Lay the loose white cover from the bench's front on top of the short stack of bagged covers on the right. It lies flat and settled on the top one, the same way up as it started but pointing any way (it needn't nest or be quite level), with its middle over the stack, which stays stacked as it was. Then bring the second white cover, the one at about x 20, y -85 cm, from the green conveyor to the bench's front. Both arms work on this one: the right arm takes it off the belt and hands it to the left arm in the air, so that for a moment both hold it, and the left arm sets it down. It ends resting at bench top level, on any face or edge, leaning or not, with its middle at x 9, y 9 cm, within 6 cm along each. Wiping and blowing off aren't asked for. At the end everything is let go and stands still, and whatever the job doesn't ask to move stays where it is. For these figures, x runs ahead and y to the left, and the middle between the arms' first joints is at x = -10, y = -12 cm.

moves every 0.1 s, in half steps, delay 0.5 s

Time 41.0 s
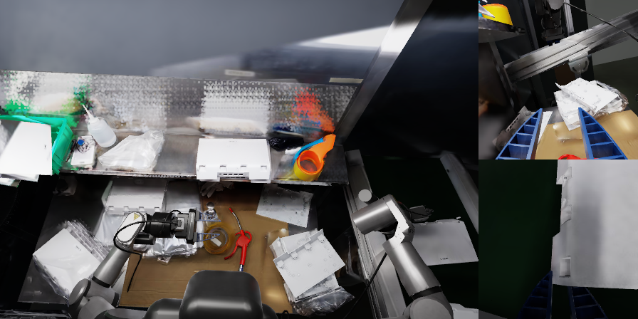C561 R646748325563577513515504401013e609683253 L490752325599491491493521403044e396757269

R505500495
R503500496500502500490
R503500496498502500491 Le492494501
R503502496498502500494 Le492494501
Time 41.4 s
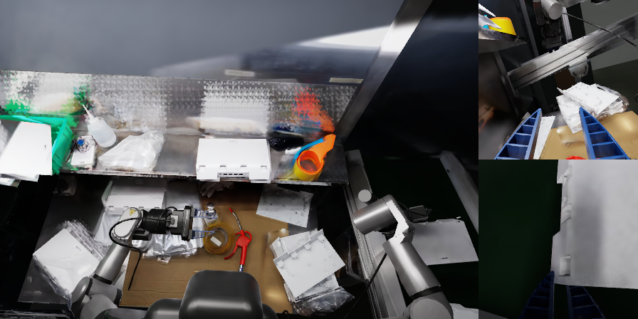C561 R646748326563577513516504401012e609683253 L489751326599490490493522403045e397757271

R501502496
hold
hold
hold
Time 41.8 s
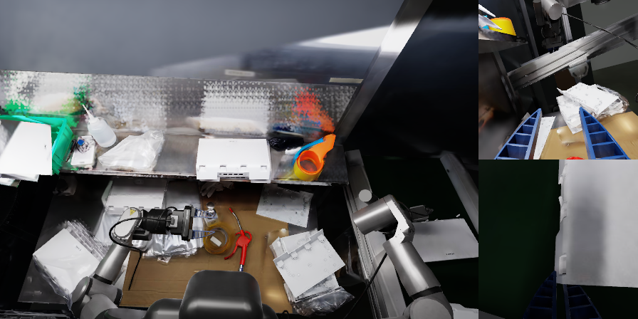C561 R646748326563577513515505401004e609683253 L489751326599489490493522403045e397757271

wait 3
R497476494
R495450491
R495410493
R497382494510500499498
R476392489530508498498
R457412481544516498498
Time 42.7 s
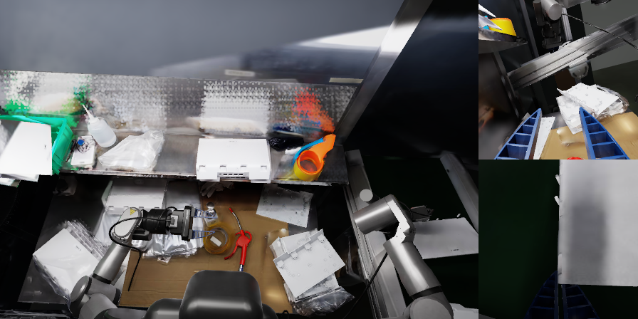C561 R646748324563577511514502401004e609682252 L489751326599489490493521403045e396757271

R438446475552518499498
R433468478559520501498 Le490490501
R407474479547512504498 Le488490503
R383466482537506507498
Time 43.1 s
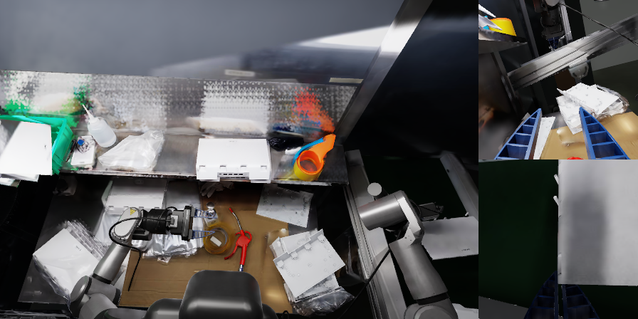C561 R643731321562577514511509401004e609680247 L489751326599489490493521403045e396757271

R370456494522496511498
R371452502508486513498
R365450519500478516498
R365452519492476517498
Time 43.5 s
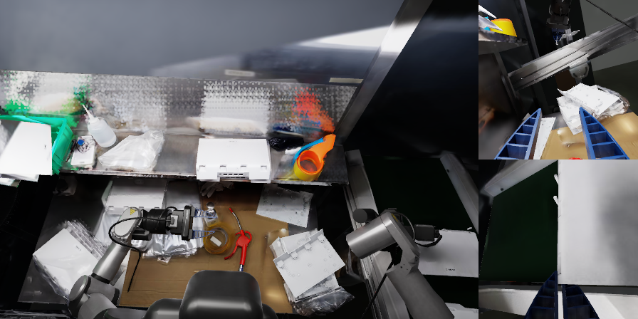C561 R628726315564571529495542409004e609678237 L489751326599489490493522403045e395756271

R365450519490476519498
R365450519493476521498
R409460515498484512498e472464538
R466472516506492503498
